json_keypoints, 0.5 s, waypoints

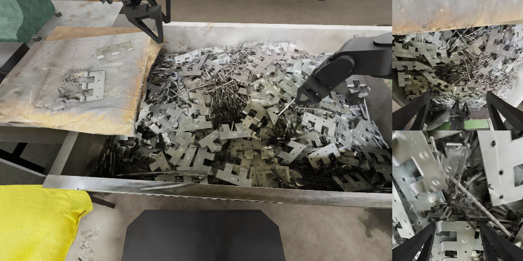R 598 -324 76, 18 4 -98, -72 69 -10, 60. L 622 100 281, 0 -25 -97, 99 -13 3, 75. Base. Camera 219 23 503, 51 0 -86, 0 -100 0
{"right": {"points": [576.6, -328.3, 194.2, 627.0, -351.3, 80.4, 569.3, -295.8, 72.0]}, "left": {"points": [622.4, 130.3, 397.1, 669.0, 94.1, 282.3, 574.9, 106.1, 279.5]}, "base": [0.0, 0.0, 0.000]}

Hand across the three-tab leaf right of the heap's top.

{"right": {"points": [574.6, -330.8, 194.8, 625.4, -354.0, 81.3, 568.5, -298.5, 72.6]}, "left": {"points": [619.8, 124.4, 398.9, 666.5, 86.6, 284.4, 571.7, 100.4, 281.4]}}
